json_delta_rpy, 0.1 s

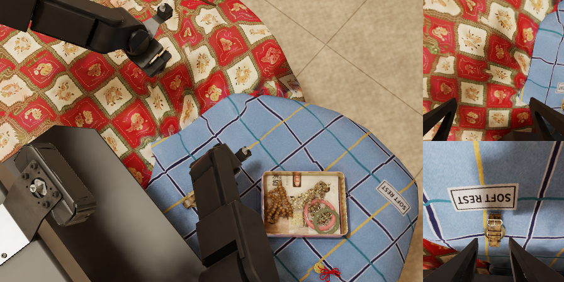R 316 34 63, -23 9 -97, -4 -100 -9, 38. L 387 327 208, 19 2 -98, 12 -99 1, 89. Camera 137 -203 1285, 21 25 -95, 77 -64 0

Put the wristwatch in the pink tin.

{"right": {"position": {"x": -0.5, "y": -0.1, "z": -6.4}, "rotation": {"roll": -0.2, "pitch": 0.0, "yaw": -1.0}}, "left": {"grip": 0.90}}
